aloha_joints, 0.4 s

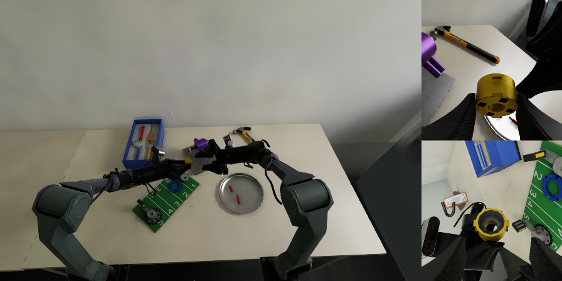R joints 14 103 -65 79 56 -10, 351 -36 220, 18 88 -44, -31 -38 -87, 58. L joints -17 105 -46 64 -53 -64, 352 28 198, 40 -88 -26, -74 -48 48, 35. Camera -111 -55 895, 64 -2 -77, -4 -100 0
[-0.294, 1.825, -0.810, 1.121, -0.930, -1.118, 0.36, 0.242, 1.797, -1.130, 1.380, 0.979, -0.182, 0.58]

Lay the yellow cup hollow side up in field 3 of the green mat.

[-0.294, 1.825, -0.810, 1.121, -0.930, -1.118, 0.00, 0.244, 1.795, -1.125, 1.391, 0.990, -0.193, 0.58]
